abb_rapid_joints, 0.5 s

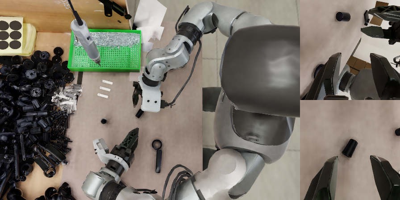R joints -61 -37 58 -24 3 50 50, 237 19 57, 10 53 -84, 94 22 25, 38. L joints -70 58 -74 40 -83 75 -71, 223 112 71, -19 -90 -39, 7 -41 91, 38. Camera 167 162 756, 7 -23 -97, -95 -30 0
T_ROB_R: MoveAbsJ [-60.7,-37.0,57.7,-23.8,2.5,49.9,49.7], vmax, fine, tool0;
T_ROB_R: g_MoveTo 38.3;
T_ROB_L: MoveAbsJ [-70.1,57.8,-74.3,40.0,-83.4,74.7,-71.3], vmax, fine, tool0;
T_ROB_L: g_MoveTo 37.8;

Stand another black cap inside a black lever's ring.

T_ROB_R: MoveAbsJ [-55.9,-27.8,47.0,-23.1,9.4,72.1,45.3], vmax, fine, tool0;
T_ROB_R: g_MoveTo 39.0;
T_ROB_L: MoveAbsJ [-69.4,59.0,-73.6,38.6,-84.4,75.0,-70.1], vmax, fine, tool0;
T_ROB_L: g_MoveTo 39.0;
